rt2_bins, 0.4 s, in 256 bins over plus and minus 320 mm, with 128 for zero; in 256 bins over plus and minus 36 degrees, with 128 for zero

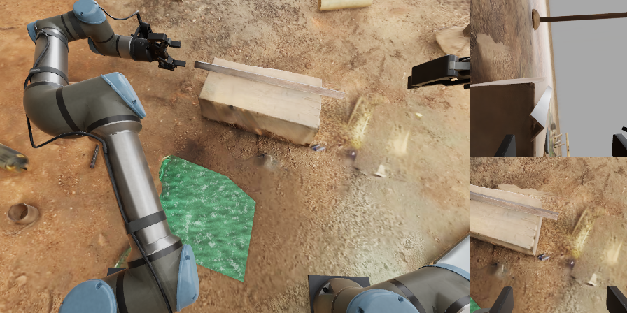R 378 -329 500, 48 1 -88, 3 -100 0, 88. L 761 205 191, -10 -99 -3, -7 -3 100, 87. Camera 82 -8 834, 42 3 -91, 3 -100 -2

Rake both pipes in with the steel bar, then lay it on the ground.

0 128 128 128 128 128 128 0 129 127 124 126 130 129 1
